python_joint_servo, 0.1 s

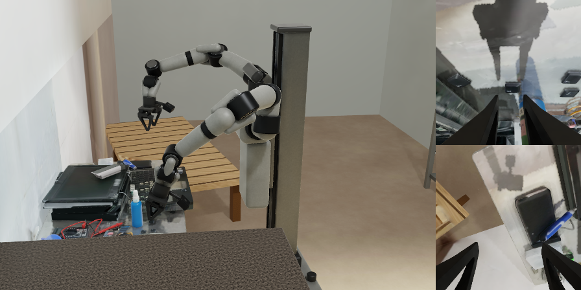R joints -112 52 -109 -70 -1 -62 -56, 428 -294 177, 0 0 -100, 42 91 0, 67. L joints -97 55 -112 -95 -68 -29 -9, 446 248 24, 34 -9 -94, 22 97 -1, 27. Torso joints 309. Base. Camera 455 1825 855, -14 -93 -34, -99 15 0
right.servo_j([-1.951, 0.911, -1.899, -1.222, -0.011, -1.076, -0.984])
right.gripper.move(0.067)
left.servo_j([-1.698, 0.955, -1.962, -1.652, -1.183, -0.503, -0.160])
left.gripper.move(0.027)
torso.move(0.309)
base.move(0.000, 0.000, 0.000)

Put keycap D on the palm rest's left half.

right.gripper.move(0.068)
left.servo_j([-1.695, 0.953, -1.962, -1.649, -1.183, -0.502, -0.160])
left.gripper.move(0.028)
base.move(0.000, 0.000, 0.001)
